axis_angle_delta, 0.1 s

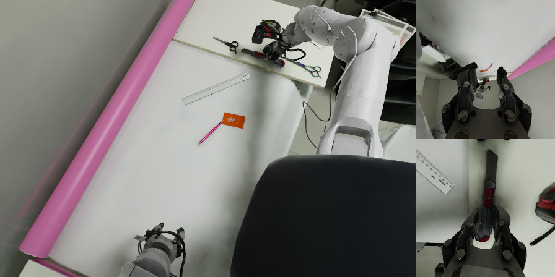R 267 -754 37, 43 -2 -90, 5 -100 4, 29. L 323 34 164, 12 -46 -88, 99 -4 16, 40. Camera 211 23 917, 15 -35 -92, -92 -39 0

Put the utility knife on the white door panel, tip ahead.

right position: 0.0 -0.2 0.1; rotation: -0.83 0.28 -0.48 0.4; gripper: 0.0
left position: 0.0 0.0 0.0; gripper: 4.0
